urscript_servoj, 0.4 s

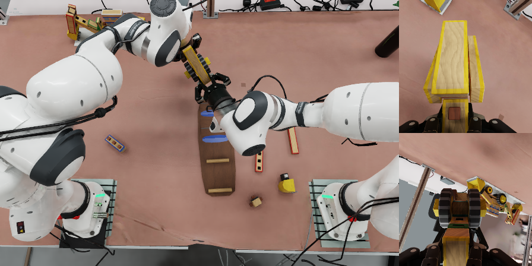R joints 57 8 5 -126 -118 139 -58, 414 34 301, 86 40 -32, -48 84 -25, 32. L joints -78 21 43 -107 -14 139 -61, 545 94 252, 28 -12 -95, 47 -85 24, 32. Camera -49 27 1057, 31 3 -95, 0 -100 -3
servoj([0.9907, 0.1398, 0.0841, -2.2013, -2.0609, 2.4287, -1.0199]) # right
rq_move(163) # right
servoj([-1.3664, 0.3729, 0.7465, -1.8746, -0.2497, 2.4321, -1.0677]) # left
rq_move(162) # left

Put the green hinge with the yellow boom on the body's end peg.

servoj([0.9953, 0.1386, 0.0798, -2.2046, -2.0604, 2.4148, -1.0191]) # right
rq_move(131) # right
servoj([-1.3661, 0.3630, 0.7326, -1.8767, -0.2446, 2.4357, -1.0724]) # left
rq_move(255) # left
